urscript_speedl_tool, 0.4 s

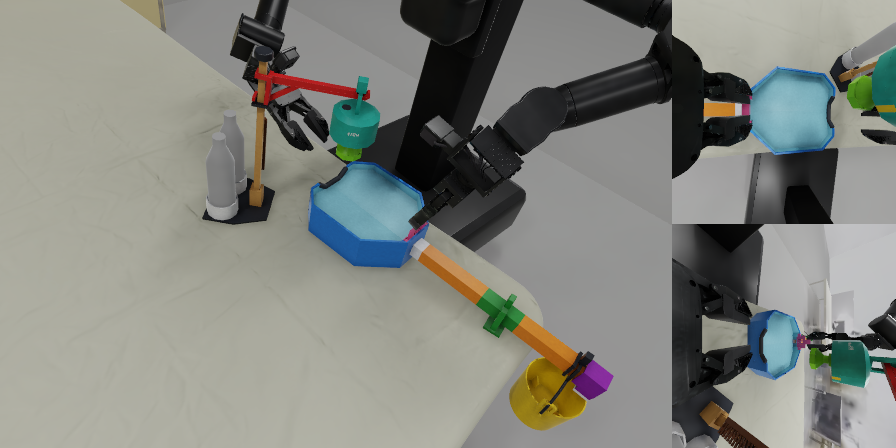R 48 748 986, 68 43 -60, -66 0 -75, 41. L 279 729 736, -27 94 22, 66 1 75, 22. Camera 865, 9 72 69, 99 -13 0

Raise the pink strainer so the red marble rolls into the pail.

speedl(in_tool([0.000, 0.000, 0.000, 0.00, 0.00, 0.00]), a=5) # right
rq_move(131) # right
speedl(in_tool([-0.008, -0.001, 0.023, 0.00, 0.00, 0.00]), a=5) # left
rq_move(255) # left
